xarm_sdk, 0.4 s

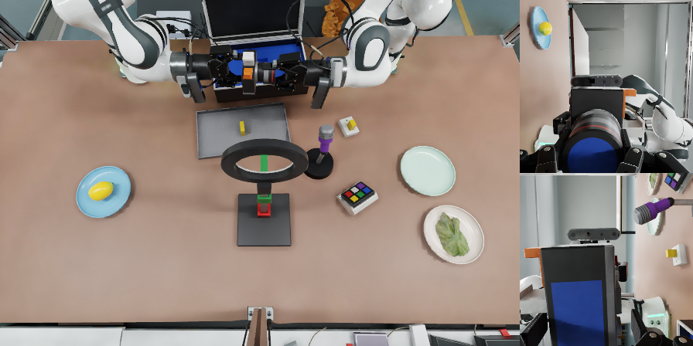R 266 -23 319, 4 100 -1, 0 -1 -100, 89. L 293 29 326, 1 -100 2, -3 2 100, 57. Camera 820 19 943, -33 -1 -94, 0 100 -1
right.set_servo_cartesian([266.1, -23.4, 318.5, -90.5, -0.1, -2.2])
right.set_gripper_position(850)
left.set_servo_cartesian([293.1, 28.7, 326.0, 88.9, -1.6, 0.6])
left.set_gripper_position(545)

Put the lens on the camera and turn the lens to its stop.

right.set_servo_cartesian([264.6, -26.0, 321.3, -90.1, -0.4, -2.4])
left.set_servo_cartesian([294.2, 30.8, 324.4, 89.0, -1.4, 0.9])
left.set_gripper_position(164)
